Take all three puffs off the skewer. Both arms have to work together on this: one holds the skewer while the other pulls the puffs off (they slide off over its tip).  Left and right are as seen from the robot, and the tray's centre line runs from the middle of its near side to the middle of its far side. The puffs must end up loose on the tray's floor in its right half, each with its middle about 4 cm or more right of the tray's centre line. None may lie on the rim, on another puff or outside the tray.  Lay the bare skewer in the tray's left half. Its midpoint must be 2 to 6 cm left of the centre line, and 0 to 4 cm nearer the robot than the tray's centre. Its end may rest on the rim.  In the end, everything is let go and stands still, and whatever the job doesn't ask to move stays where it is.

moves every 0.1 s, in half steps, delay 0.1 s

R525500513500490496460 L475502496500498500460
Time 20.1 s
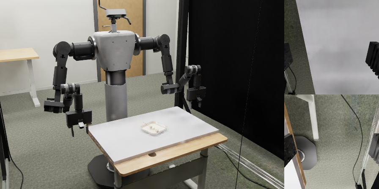C520 R408692606498600498412497453080e370672662 L598691707498600500411498455080e567672766

R543502521499482493460 L454502489498498499460
R578504540499466486475 L416508482500496500470
R604506551498450478494 L391512478500494500488
R614506559499440472500 L377512475499494502494
R614506559497436471500e503508515 L376512477501492503500
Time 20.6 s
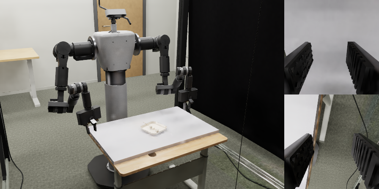C520 R428692615512599498431507428041e374673666 L579693705499600502413500450036e555675765

R612506558498432470500e498504508 L376512477501492503500
R608508558498428470500 L379512476499492502500
R608508556496426469500 L378514478499492502500e447506501
R610506557496426469500 L376514477501492503500e461504502
R610506557498428470500 L384514479502494501500
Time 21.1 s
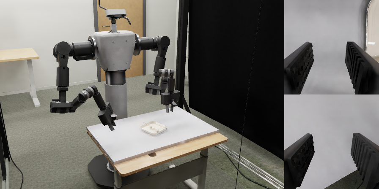C520 R459693632538591513497516401040e377674669 L547696699497600502419499442034e536677763

R611506555498430470500 L383512478502492501500
R613506556499434472500 L378512478502492501500e455494492
R613504556498438474500 L378512478502494501500e469494490
R602502550499450477500 L397510481500496500500
R590500544501460482500 L409510483
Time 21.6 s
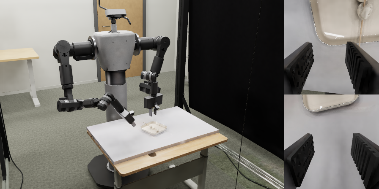C520 R488694647546580539559505419040e390668666 L517700694497600505423501436034e525675761

R564500530501474489500 L432506486500498500500e508494486
R542500518500486496500 L460504490e521496486
R520502506499494497500 L486500492
R505502498
R497504494
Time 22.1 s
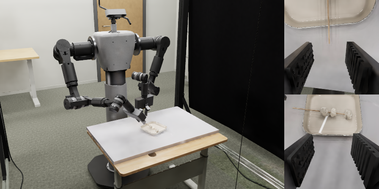C520 R501694654544576547573500432040e401663666 L503701691497600505424501435034e523674759

R497504494
R496504495
R496504495
R497502496
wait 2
L498520504499498502500
L497542505
L500558509e541516520
L500564509503498499500e552514517
L508550506
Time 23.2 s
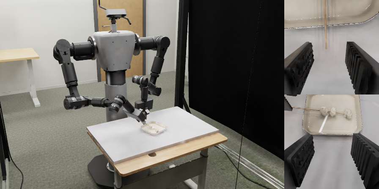C520 R501694654544576547573500432040e400663666 L503710691495600504425499434034e527676762

L504536505
L501520503500500500465
L501508503500500500465e529500497
L499502502500500500482e528498495
L507500499
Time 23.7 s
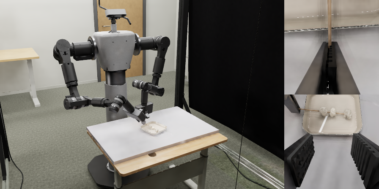C520 R501694654544576547573500431040e400663666 L503716692496600504426500433001e532678763

hold
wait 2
L500488500
L502474501
L520458501500524500500
L539450503500548500500e566482470
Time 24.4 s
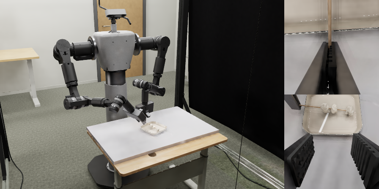C520 R501694654544576547573500431040e401663666 L504713693497600505423501436001e536677762

R507504508 L561460501498564499500e591478474
R516506517 L576478502496574498500
R526508528 L580490507498580499500
R532510538 L582496508499584497500
R534510543 L583500506497582496500e581482509
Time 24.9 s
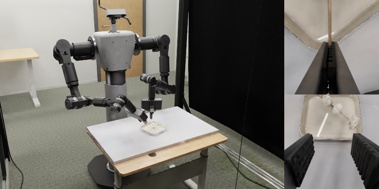C520 R505695657545576546573499431040e402663668 L519706695498600506400498498001e557672758

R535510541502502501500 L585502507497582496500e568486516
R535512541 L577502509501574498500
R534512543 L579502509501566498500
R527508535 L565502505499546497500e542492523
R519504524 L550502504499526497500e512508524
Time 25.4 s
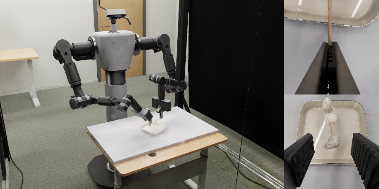C520 R513698667545576546572500431040e407663673 L538707696503600505423499563001e576666760

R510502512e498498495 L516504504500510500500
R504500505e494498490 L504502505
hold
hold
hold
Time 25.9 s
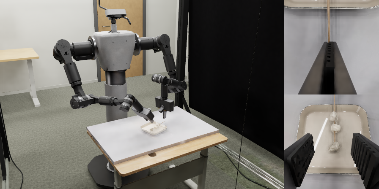C520 R515699669545576547572500431040e408663673 L542707697504600504428500570000e577667763

hold
L499504497502500501526
L497506496502500501526
L497516494499500502515
L497526494e468522513
L499532497e462528516
L491534500
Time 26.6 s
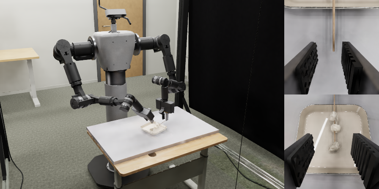C520 R515699669545576547572500431040e408663673 L542711696504600504428500570026e575669764

L496526500
L499518502
L499510502500500500474e477514508
L499506502500500500474e471514507
L495504502502500501489
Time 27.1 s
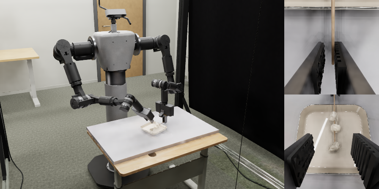C520 R515699669545576547572500431040e408663673 L542715695504600504428500569006e571672767

hold
hold
hold
hold
L502480501
L501460503
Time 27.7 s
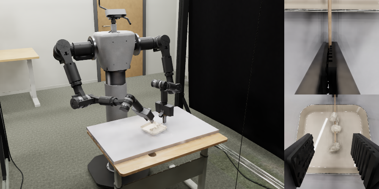C520 R515699669545576547572500431040e408663673 L542715696504600505428499569001e569673767

L504456505
L504454505
L503474504e488504498
L500492500e487506502
hold
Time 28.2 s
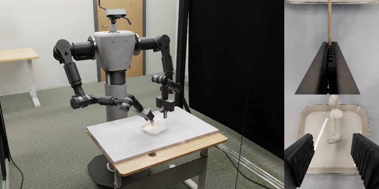C520 R515699669545576547572500431040e408663673 L543707697504600505428499569001e569672765

hold
hold
R509522509
R518542517498502499500
R518540521
R514532521
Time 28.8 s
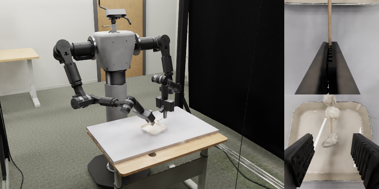C520 R517704671546576545571499430040e408663675 L542707697504600505428499569001e568672765

R510516512500500500469
R503506506500500500469e495496488
R501502503500500500484e492496485
R497502496499500502494
R500500500500500500494
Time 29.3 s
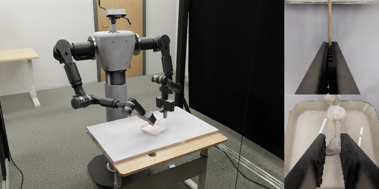C520 R519707673546576546571499430015e408664675 L543707697504600505428499570001e568672765

R500500500500500500494
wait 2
R490502490500500500504
R479506480
R474508472
R473506470
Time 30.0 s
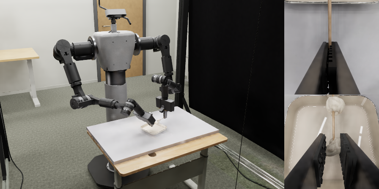C520 R517708670546577545571499430014e406664674 L543707697504600505428499569001e568672765

R483502482
R492502494
R500500500
hold
hold
R512502486
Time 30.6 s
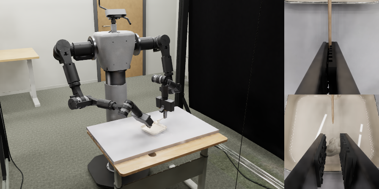C520 R514708667546577545571499429014e405664672 L543707697504600505428499569001e568672765

R525504475
R531512471
R532522470
R521524482
R511520492
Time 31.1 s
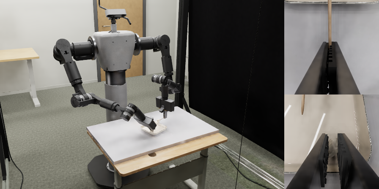C520 R519713662545577546571500430009e410659669 L543707697504600505428499569001e568672765

R503514499500500500518
R502506501500500500518
R502502501500500500507e497496489
Re495496488
hold
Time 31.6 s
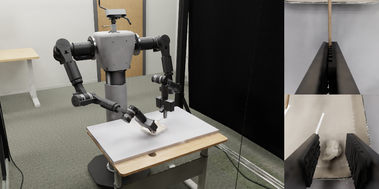C520 R521715661546576546571499430027e411658669 L543707697504600505428499569001e568672765

hold
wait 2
R499482502
R499464502
R502448513500500500512
R505438525500500500512
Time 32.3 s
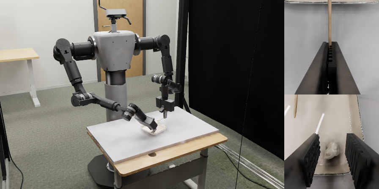C520 R520710662546577545571500429031e411658668 L543707697504600505428499569001e568672765

R506448544
R508460557
R506478553
R504490543e493508505
R503496524e492502498
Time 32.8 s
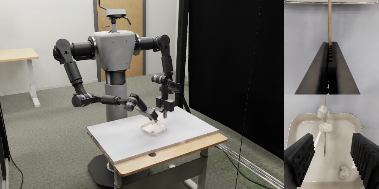C520 R522699673546577545571500429039e410660671 L543707697504600505428499569001e568672765

R499500506
hold
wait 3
R515520510
R529538522501498498500
R527534526
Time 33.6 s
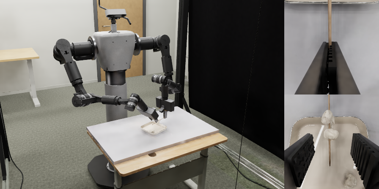C520 R524702676546576545571500429039e410660671 L543707697504600505428499569001e568672765

R520528522
R511516513500500500469
R503506506500500500469e497496489
R501500503500500500484e494496486
R499502497497500501494
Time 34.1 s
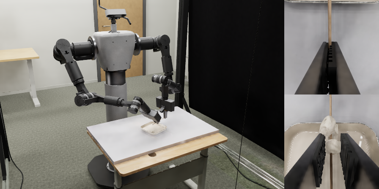C520 R527706680546576546572500430015e413659673 L543707697504600505428499569001e568672765

R500500500500500500494
R500500500500500500494
R500500500500500500504
hold
R491502491
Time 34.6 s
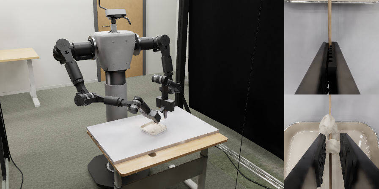C520 R527707680546576546571499430014e412659672 L543707697504600505428499569001e568672765

R481506481
R470508468
R464508462
R461510459
R461510459
